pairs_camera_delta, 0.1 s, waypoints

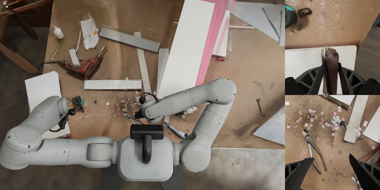R 12 92 1155, -12 7 99, 89 -44 14, 68. L -468 147 1152, -24 36 90, 25 92 -30, 26. Camera 1306, 0 -31 -95

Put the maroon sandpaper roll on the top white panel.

R: position x=-17 y=+29 z=+27 rotation rx=-1.2 ry=-1.3 rz=-4.8 grip=+1 | L: position x=-53 y=+37 z=+7 rotation rx=+1.1 ry=-0.6 rz=-3.9 grip=-26
